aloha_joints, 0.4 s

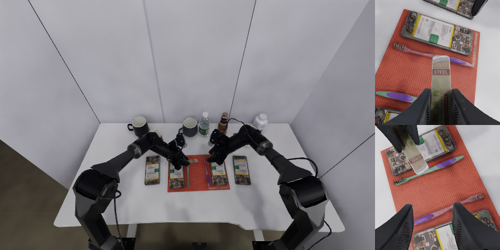R joints 15 101 -79 37 62 -71, 341 -77 151, 5 59 -81, 95 -28 -14, 38. L joints -23 103 -74 -45 55 71, 328 35 124, 2 -65 -76, -95 -25 19, 19. Camera -87 7 853, 66 3 -75, 2 -100 -2
[-0.396, 1.803, -1.296, -0.780, 0.965, 1.233, 0.19, 0.269, 1.755, -1.386, 0.652, 1.083, -1.233, 0.38]

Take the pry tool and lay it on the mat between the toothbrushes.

[-0.373, 1.810, -1.243, -0.937, 0.953, 1.537, 0.06, 0.309, 1.767, -1.354, 0.775, 1.057, -1.456, 0.38]
